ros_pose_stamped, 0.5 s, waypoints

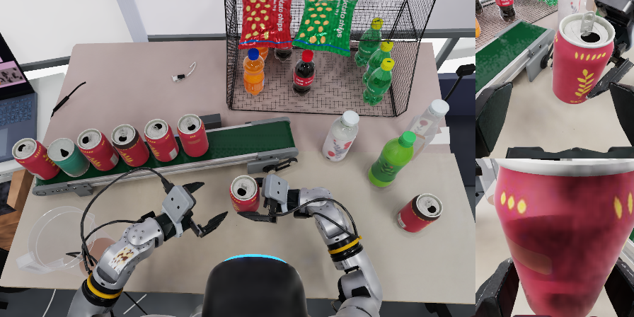R 301 24 111, 11 96 -25, 99 -10 6, 66. L 272 91 175, 62 -71 -33, -76 -65 -1, 81. Camera 10 -6 853, 47 6 -88, 4 -100 -4
right_pose: {position: {x: 0.3015, y: 0.0241, z: 0.1115}, orientation: {x: -0.575, y: -0.545, z: -0.468, w: 0.392}}
right_gripper: {position: 0.0659}
left_pose: {position: {x: 0.2716, y: 0.0909, z: 0.1751}, orientation: {x: 0.739, y: -0.342, z: 0.531, w: 0.236}}
left_gripper: {position: 0.0805}

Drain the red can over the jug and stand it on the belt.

right_pose: {position: {x: 0.2933, y: 0.0410, z: 0.1104}, orientation: {x: -0.558, y: -0.566, z: -0.457, w: 0.399}}
right_gripper: {position: 0.0498}
left_pose: {position: {x: 0.2535, y: 0.0890, z: 0.1818}, orientation: {x: 0.714, y: -0.390, z: 0.521, w: 0.257}}
left_gripper: {position: 0.0816}
